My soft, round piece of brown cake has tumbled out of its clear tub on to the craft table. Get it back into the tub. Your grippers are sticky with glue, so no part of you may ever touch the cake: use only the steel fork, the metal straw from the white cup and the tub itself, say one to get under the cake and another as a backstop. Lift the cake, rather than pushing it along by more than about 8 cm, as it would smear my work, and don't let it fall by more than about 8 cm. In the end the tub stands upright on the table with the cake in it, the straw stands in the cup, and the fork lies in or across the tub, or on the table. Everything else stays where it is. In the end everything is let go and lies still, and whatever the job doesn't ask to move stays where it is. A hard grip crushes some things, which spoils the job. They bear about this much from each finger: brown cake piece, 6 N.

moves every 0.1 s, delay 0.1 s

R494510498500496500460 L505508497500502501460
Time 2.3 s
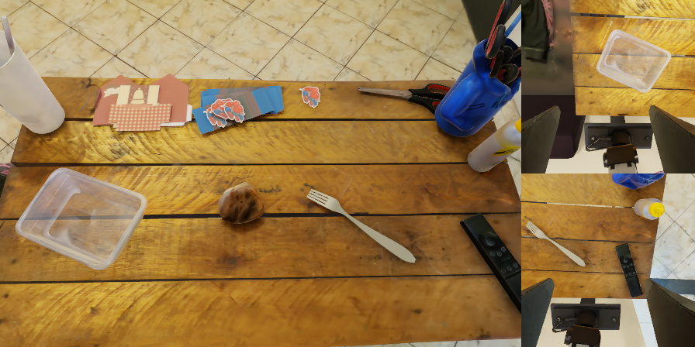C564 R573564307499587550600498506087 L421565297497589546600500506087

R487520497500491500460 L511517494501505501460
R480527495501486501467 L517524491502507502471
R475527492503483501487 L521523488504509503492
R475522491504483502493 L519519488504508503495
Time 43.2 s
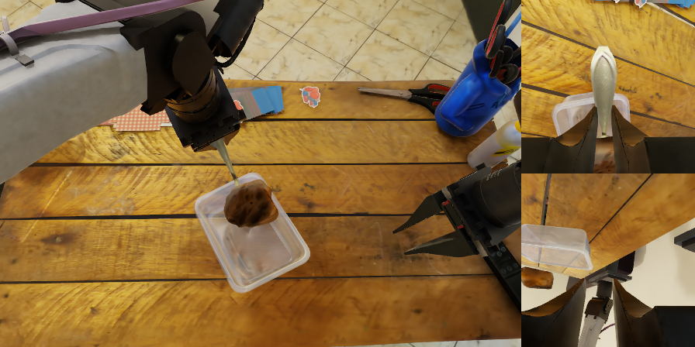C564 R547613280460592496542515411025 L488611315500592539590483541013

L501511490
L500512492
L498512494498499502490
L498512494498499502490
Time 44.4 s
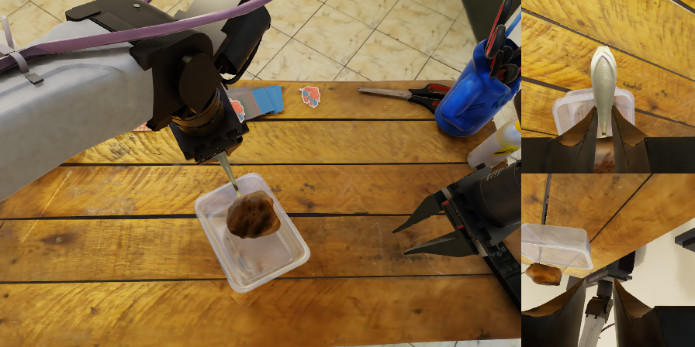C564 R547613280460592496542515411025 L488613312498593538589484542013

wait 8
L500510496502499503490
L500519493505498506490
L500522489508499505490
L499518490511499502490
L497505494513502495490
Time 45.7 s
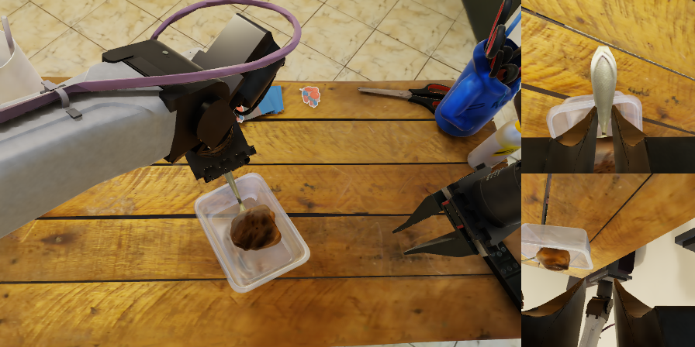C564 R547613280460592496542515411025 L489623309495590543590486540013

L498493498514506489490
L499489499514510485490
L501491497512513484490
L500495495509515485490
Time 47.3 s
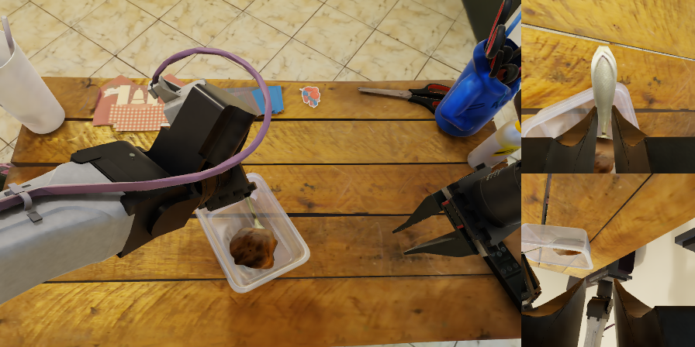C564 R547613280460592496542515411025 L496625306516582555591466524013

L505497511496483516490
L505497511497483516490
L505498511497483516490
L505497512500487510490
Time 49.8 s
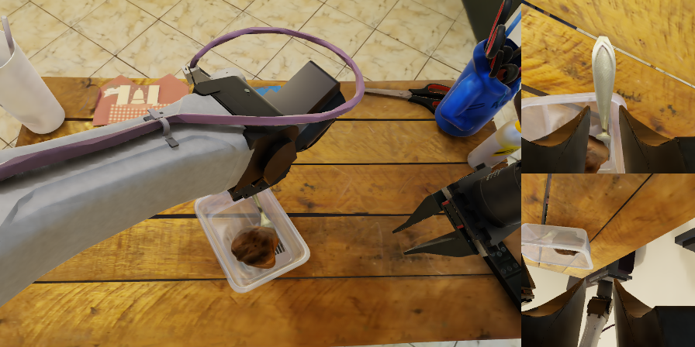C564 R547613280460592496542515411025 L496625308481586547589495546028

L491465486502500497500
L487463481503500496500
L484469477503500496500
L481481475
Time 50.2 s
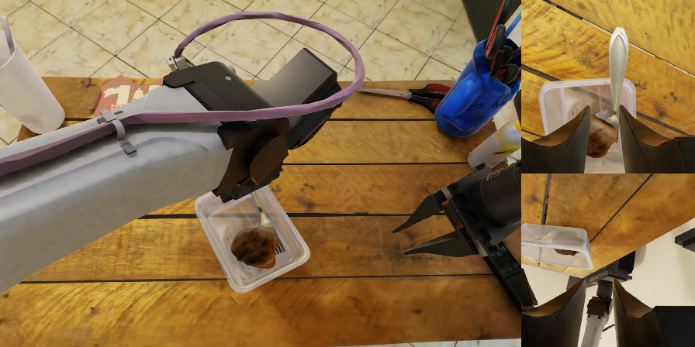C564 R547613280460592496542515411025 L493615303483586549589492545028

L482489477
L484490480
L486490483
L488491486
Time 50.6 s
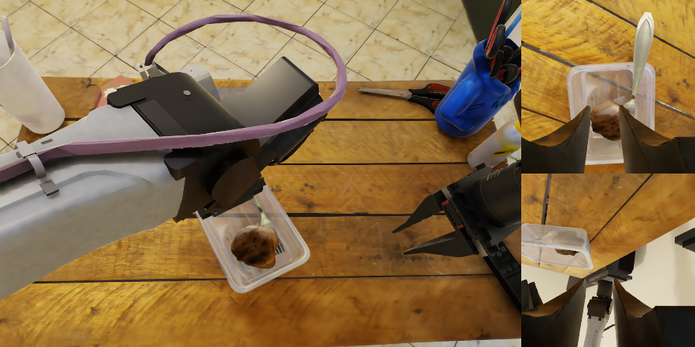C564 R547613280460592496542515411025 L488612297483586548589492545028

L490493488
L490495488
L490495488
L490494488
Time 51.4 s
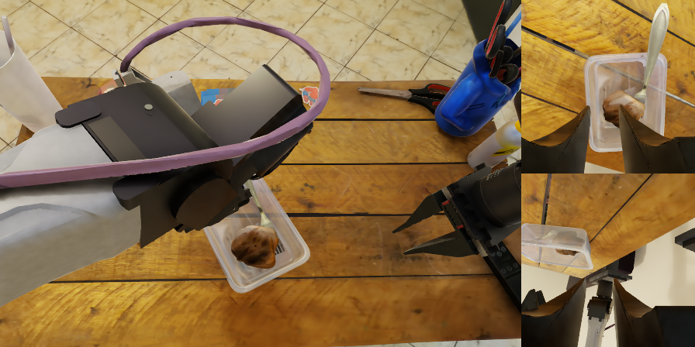C564 R547613280460592496542515411025 L485610293484586548589491545028

L494499495
L495498495
L495498495
L496498496
L497499498
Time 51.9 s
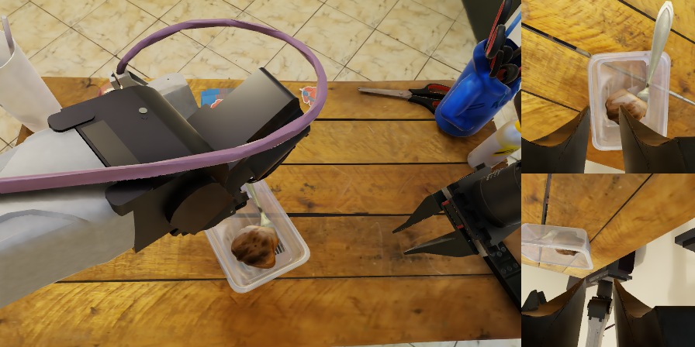C564 R547613280460592496542515411025 L484609292484586548589491545028

L498500499
hold
hold
hold
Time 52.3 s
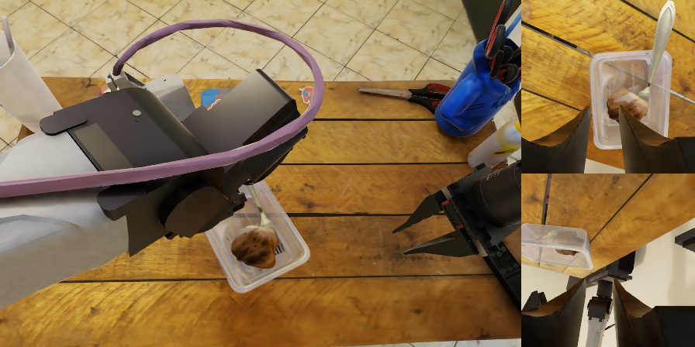C564 R547613280460592496542515411025 L484609292484586548589492546028

hold
hold
hold
hold
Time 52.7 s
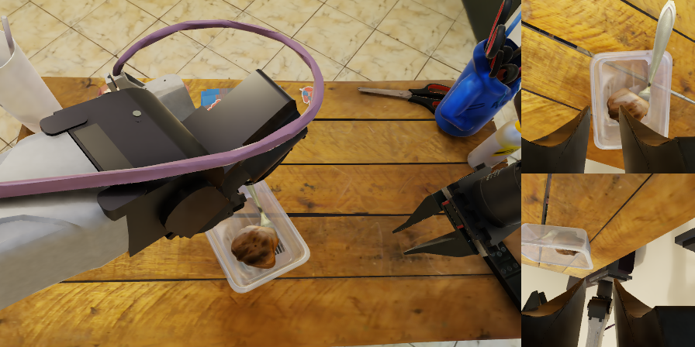C564 R547613280460592496542515411025 L484609292483586548589492546028

hold
hold
hold
hold
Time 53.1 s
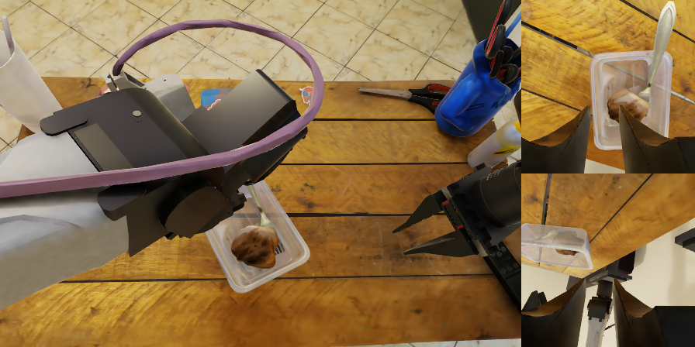C564 R547613280460592496542515411025 L484609292483586548589492546028

hold
hold
hold
hold
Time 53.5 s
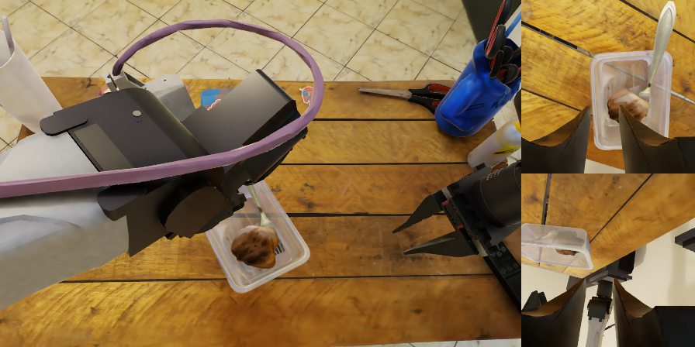C564 R547613280460592496542515411025 L484609292483586548589492546028

done
